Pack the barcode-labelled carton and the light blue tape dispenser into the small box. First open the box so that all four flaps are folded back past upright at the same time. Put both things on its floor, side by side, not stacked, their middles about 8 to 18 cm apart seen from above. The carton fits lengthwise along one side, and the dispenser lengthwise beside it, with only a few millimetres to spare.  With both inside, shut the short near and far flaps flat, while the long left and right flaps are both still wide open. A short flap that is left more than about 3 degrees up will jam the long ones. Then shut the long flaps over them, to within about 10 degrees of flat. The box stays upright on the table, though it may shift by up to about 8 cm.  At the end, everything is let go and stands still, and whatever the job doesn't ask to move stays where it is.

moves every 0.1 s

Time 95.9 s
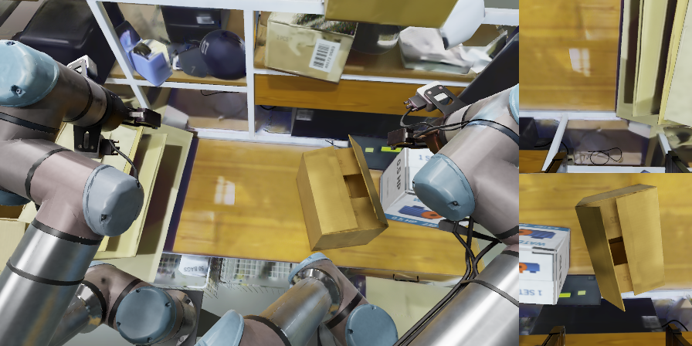C561 R586634339504589545401499511088 L433631351506588548400502508087

R498512504497499499491
R497524508494498498491
R494544515490496496475
R492560520486494494475
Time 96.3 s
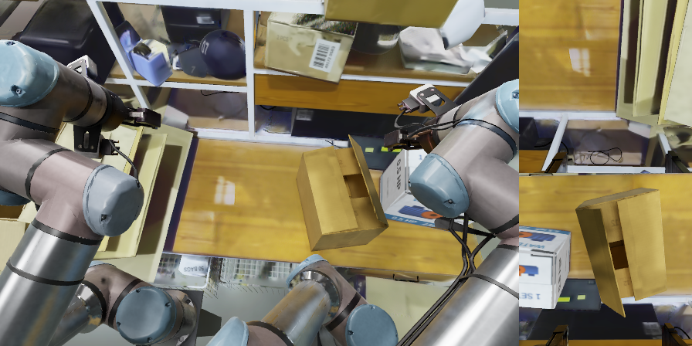C561 R586639341504591542400501509081 L433631351506588548400502508087

R490576526482493493461
R488587529479491491465
R486595532478491491460
R485599533477490490462
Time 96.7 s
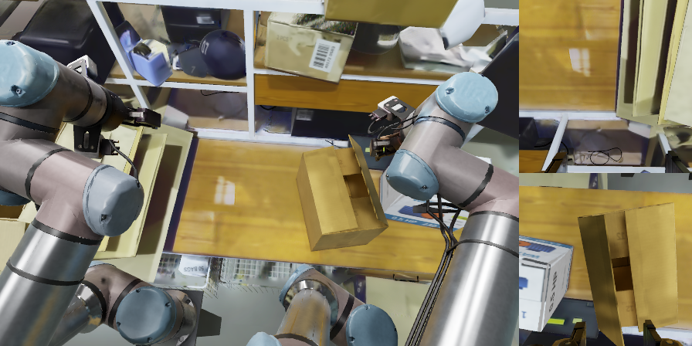C561 R583659348508596527400508502049 L433631351506588548400502508087

R485597532477491490460
R486594531478491490466
R488582527481492492464
R489571523483493493473
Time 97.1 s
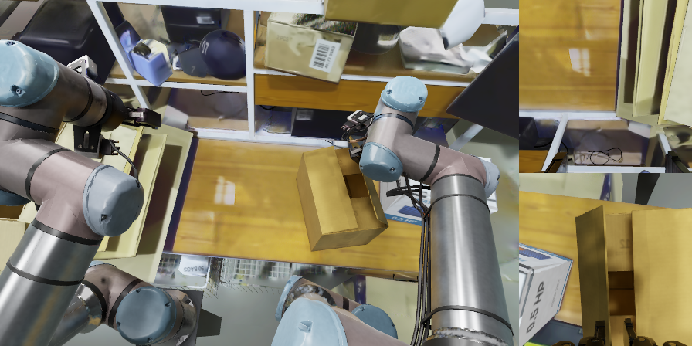C561 R580681355514598510401515492015 L433631351506588548400502508087

R492550516488495495482
R495532510493497497489
R497517506496498498500
R499508504
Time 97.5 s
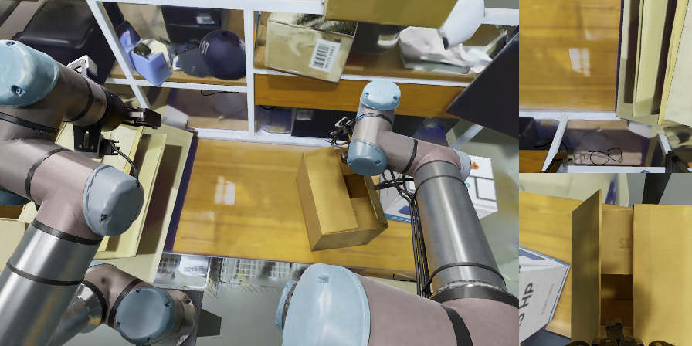C561 R579691358517598503402518488000 L433631351506588548400502508087

R500503502
hold
hold
hold
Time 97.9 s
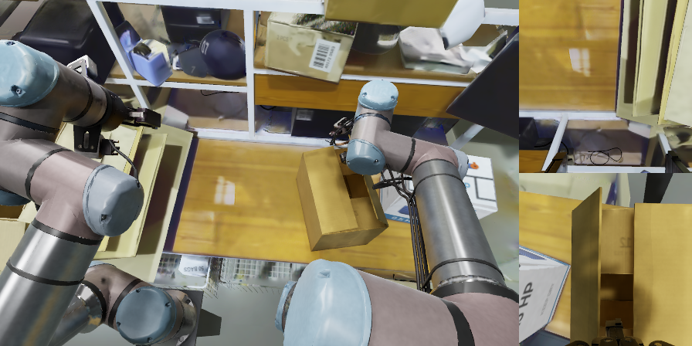C561 R579691358518598502402518487000 L433631351506588548400502508087

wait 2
R502512500
R504525500
R506540500
R507551499
R511543500
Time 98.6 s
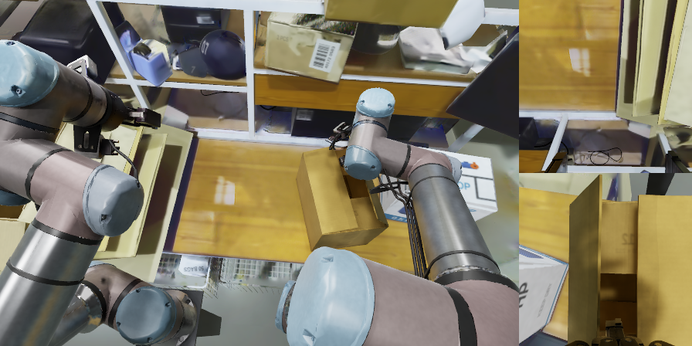C561 R580699359518598502403518487000 L433631351506588548400502508087

R514532500
R523513501
R531497502500500502500
R540487503500500503500
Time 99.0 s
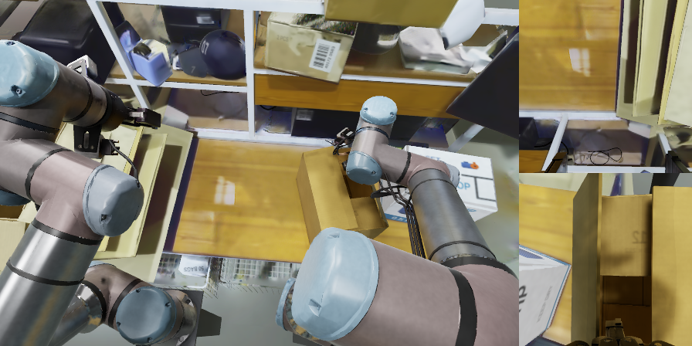C561 R585703359518598502402518487000 L433631351506588548400502508087

R547480505500500505500
R548482505499500506500
R546485505499501506500
R543491504499501506500
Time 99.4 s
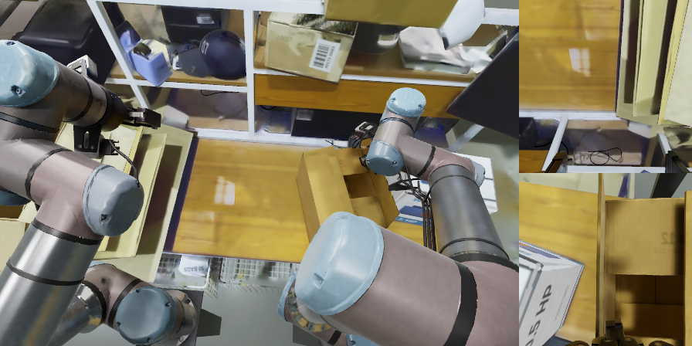C561 R596699361514599502402514487000 L433631351506588548400502508087

R541496504499500505500
R540502504499500505500
R540506504499500506500
R540512504499500506500
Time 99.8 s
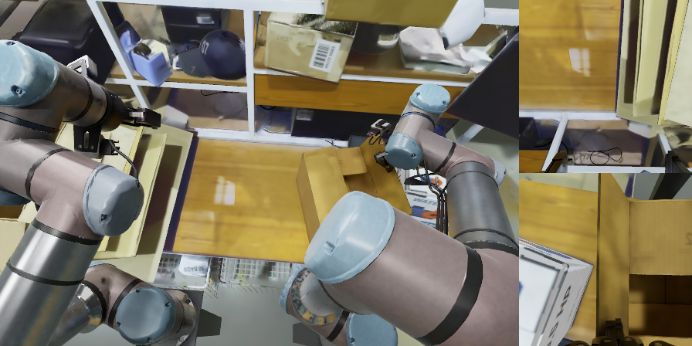C561 R605699362510599501401510487000 L433631351506588548400502508087

R540516504499500506500
R538521503500500506500
R536524503500500506500
R533529503500500506500
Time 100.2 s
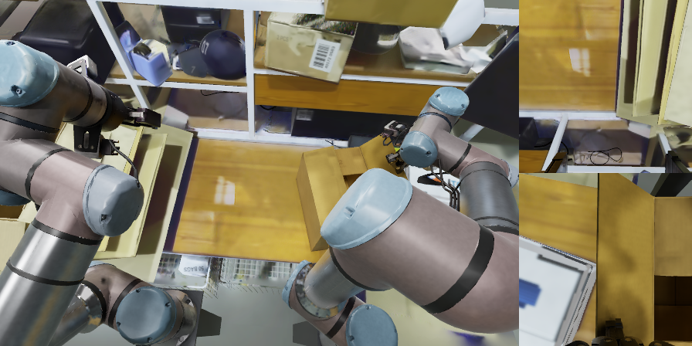C561 R615703363505600500401505487000 L433631351506588548400502508087

R531533503500500506500
R516516502499500505500
R502497500500500503500
R484480498499500505500
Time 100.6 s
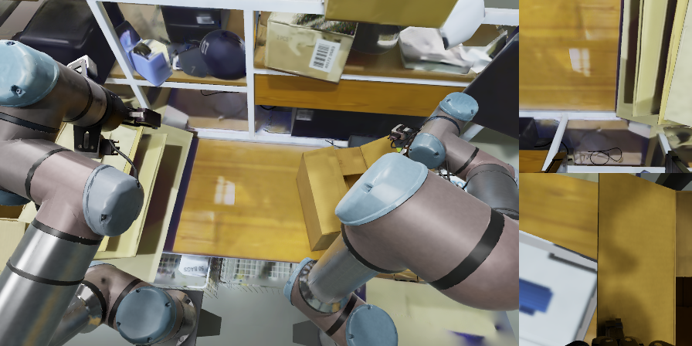C561 R620708364501600500401501487000 L433631351506588548400502508087

R471469496499500507500
R456475495498501516500
R445485493497501524500
R434503492496501536500
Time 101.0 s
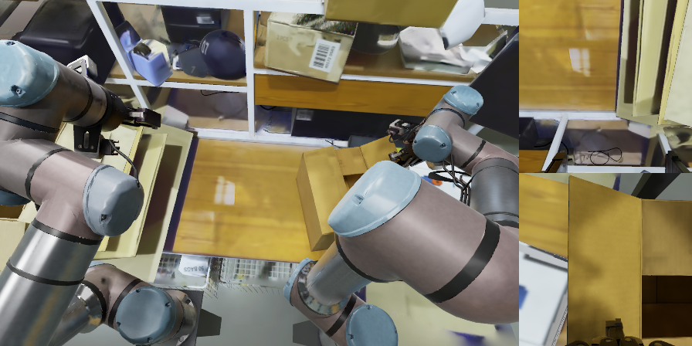C561 R613702363493600499401492487000 L433631351506588548400502508087

R426517491495500545500
R422528491495500550500
R419534491494501552500
R424540491495501543500
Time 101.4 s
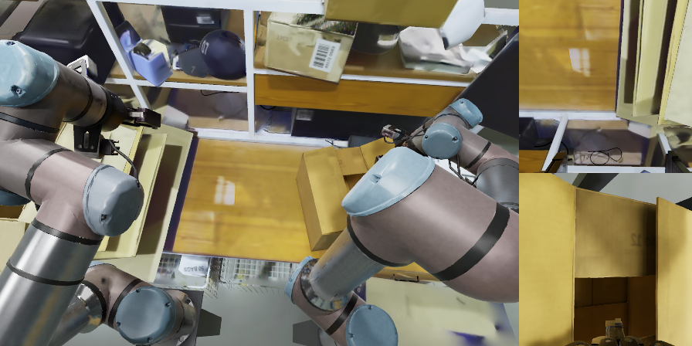C561 R592708360453588493413452488000 L433631351506588548400502508087

R429545492496501533500
R441543493498501521500
R450540493499501512500
R462520495499500506500
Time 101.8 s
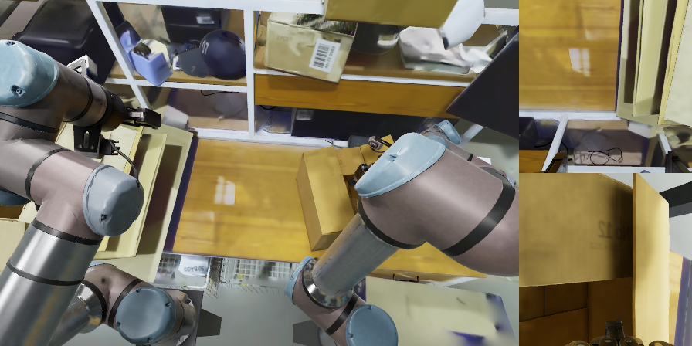C561 R578718358435576492425434490000 L433631351506588548400502508087

R470502496
R473479496500500498500
R473462496501500494500
R463448495501500488500
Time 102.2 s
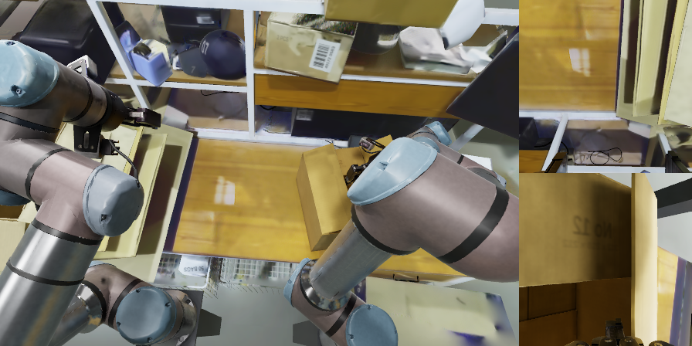C561 R572717358435575491425434490000 L433631351506588548400502508087

R454441494502501484500
R441445492502500480500
R431451490503501478500
R422469489503500476500
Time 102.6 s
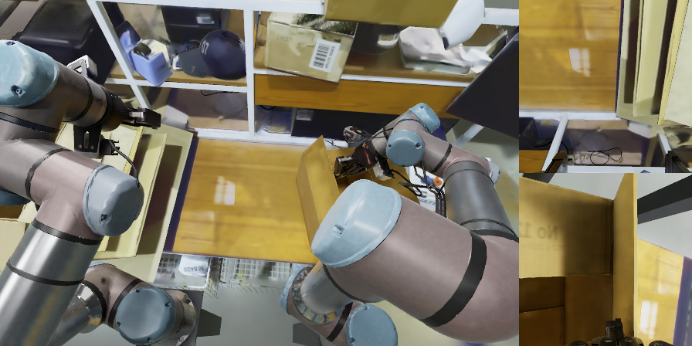C561 R560703356446584493417446489000 L433631351506588548400502508087

R415485488503500476500
R416508488503500475500
R418526488503500475500
R429546490504501475500
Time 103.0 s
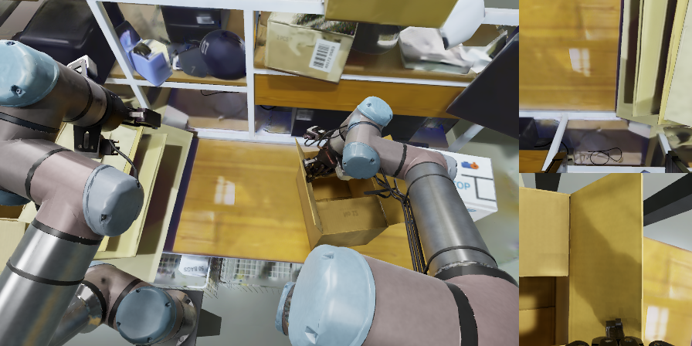C561 R538702354467594495406467488000 L433631351506588548400502508087

R439561491504501476500
R456564493504501478500
R470563494503500481500
R483546496502500486500
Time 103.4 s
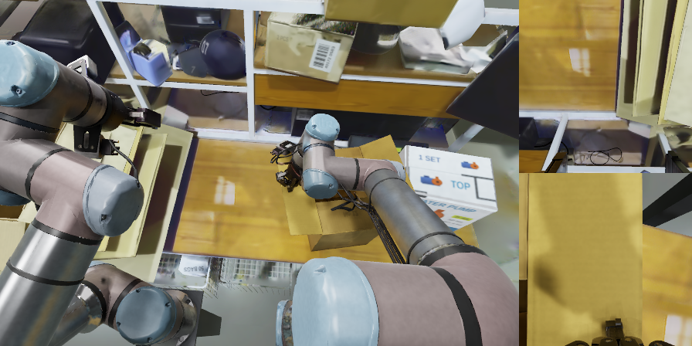C561 R526717352485599498402485487000 L433631351506588548400502508087

R491531497501500491500
R496518497500500495500
R498509498
R499505498
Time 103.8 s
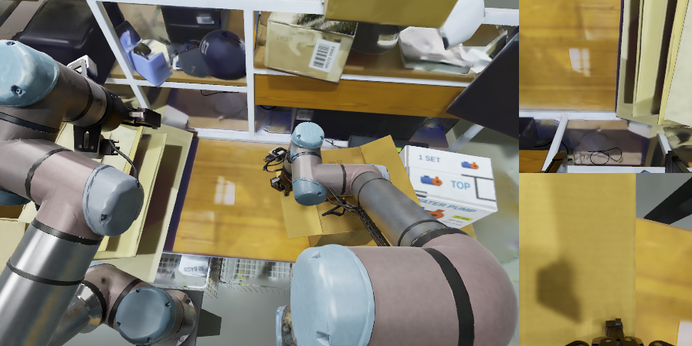C561 R525722352491600499401491487000 L433631351506588548400502508087

R499502498
hold
hold
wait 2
R507488501
